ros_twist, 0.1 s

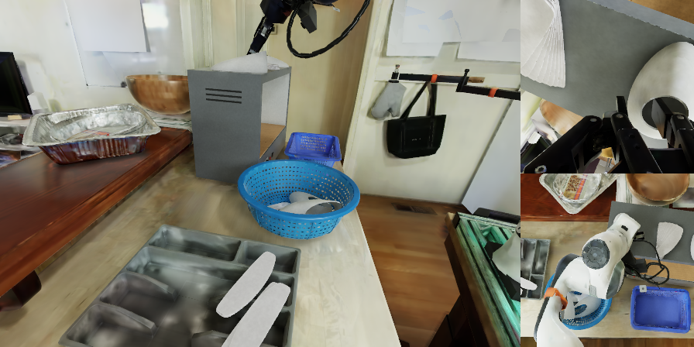R 743 -105 387, 57 -18 -80, -24 89 -38, 27. Camera 403 608 401, 35 -83 -44, -92 -40 4

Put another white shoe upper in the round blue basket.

twist: {linear: {x: 0.000, y: 0.000, z: 0.000}, angular: {x: 0.00, y: 0.00, z: 0.00}}
gripper: {position: 0.027}
